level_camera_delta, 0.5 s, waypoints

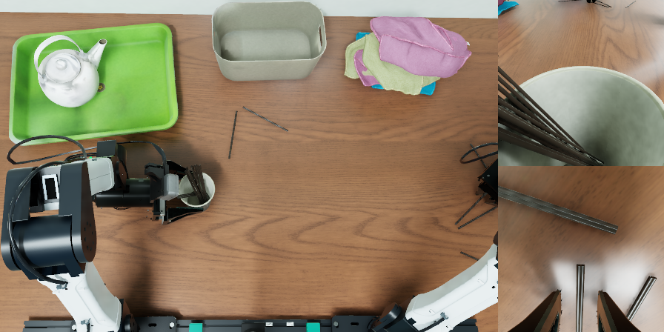R 554 891 245, 0 100 0, 67 0 -75, 21. L -81 840 230, 97 23 7, 7 0 -100, 66. Camera 904, 3 94 33, 100 -3 0

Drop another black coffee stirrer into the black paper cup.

R500495500500501501479 L500500500500500500499
